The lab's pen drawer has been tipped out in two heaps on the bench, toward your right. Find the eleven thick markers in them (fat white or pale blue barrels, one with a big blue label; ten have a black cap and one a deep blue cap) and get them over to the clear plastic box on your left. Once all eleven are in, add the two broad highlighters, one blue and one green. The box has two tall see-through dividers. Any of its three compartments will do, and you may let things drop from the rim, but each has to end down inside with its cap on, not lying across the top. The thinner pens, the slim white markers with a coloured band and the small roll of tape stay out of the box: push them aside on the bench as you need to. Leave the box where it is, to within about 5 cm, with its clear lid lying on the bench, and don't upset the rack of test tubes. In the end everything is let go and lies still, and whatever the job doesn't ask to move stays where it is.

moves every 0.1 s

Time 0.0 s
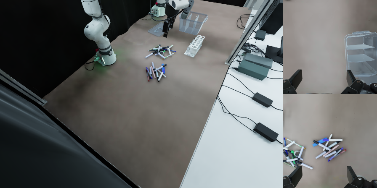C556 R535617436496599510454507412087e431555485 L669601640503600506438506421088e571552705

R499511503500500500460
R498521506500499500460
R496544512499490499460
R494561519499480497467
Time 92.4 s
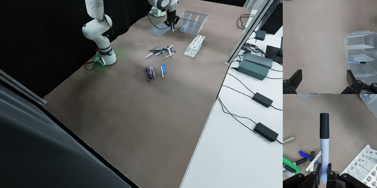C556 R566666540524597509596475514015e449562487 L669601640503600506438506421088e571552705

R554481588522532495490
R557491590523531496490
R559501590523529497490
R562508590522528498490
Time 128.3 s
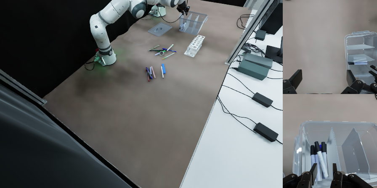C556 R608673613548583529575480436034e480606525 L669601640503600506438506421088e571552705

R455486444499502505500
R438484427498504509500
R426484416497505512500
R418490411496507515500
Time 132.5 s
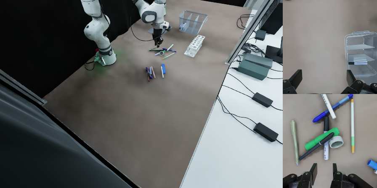C556 R527692509501600498552498414034e434555496 L669601640503600506438506421088e571552705

R505555503
R506568505503502501500
R505565505504502502500
R505557505504503502500
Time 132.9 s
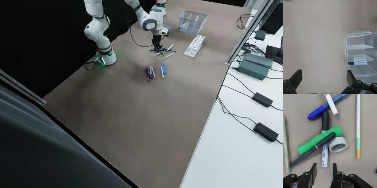C556 R527707509501600498552498415034e444559492 L669601640503600506438506421088e571552705

R504542504502503502500
R505529503501502501500
R506517503
R507510503
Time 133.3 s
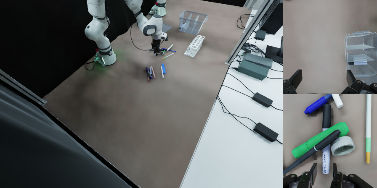C556 R526715510500600500552499415034e451562490 L669601640503600506438506421088e571552705

R507506502
R507506501
R507506501
R506506501
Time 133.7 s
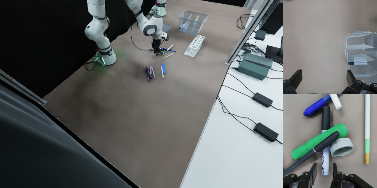C556 R527715510501600499552499414034e451563490 L669601640503600506438506421088e571552705

R504507501
R502505501
R501503501
hold
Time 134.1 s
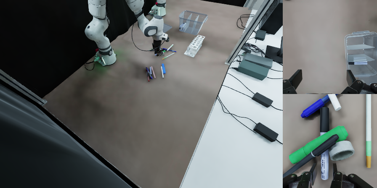C556 R528717510500600500551500414034e453564489 L669601640503600506438506421088e571552705

hold
R499498499
R499498499
R498498499
R498498499
R498498499
R498498499
R498498499
R498498499500500500465
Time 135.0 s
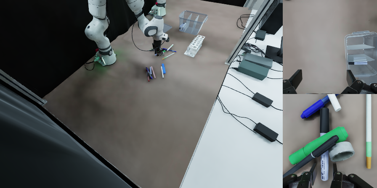C556 R528717510500600500551500414033e454564489 L669601640503600506438506421088e571552705

R498497499500500500465
R498497499500500500468
R498497499500500500484
R498492499498500504485
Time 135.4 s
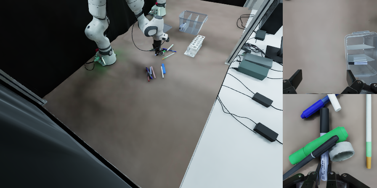C556 R528717510500600500551500414015e453564489 L669601640503600506438506421088e571552705

R497486498495500508485
R496478498492500514490
R496472500490501518490
R495468501489501520490
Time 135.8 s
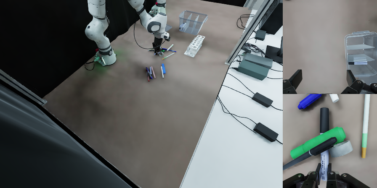C556 R525711507486598490552498414015e452563491 L669601640503600506438506421088e571552705

R493468502489501522490
R489472501490502522490
R485476500491502521490
R481481498495502516490
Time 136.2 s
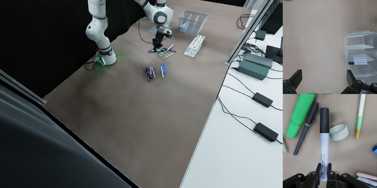C556 R520700504467591475552496415015e452563494 L669601640503600506438506421088e571552705

R479485496498502512490
R481482497501502508490
R482475498503502505490
R488478501504501503490
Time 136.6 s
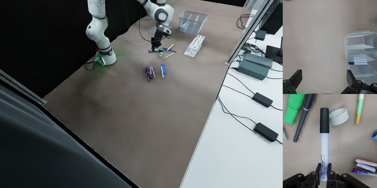C556 R516694501460587471551495414015e451562495 L669601640503600506438506421088e571552705

R491483504505501502490
R492492506506500502490
R491499507506500502490
R492503508506500503490
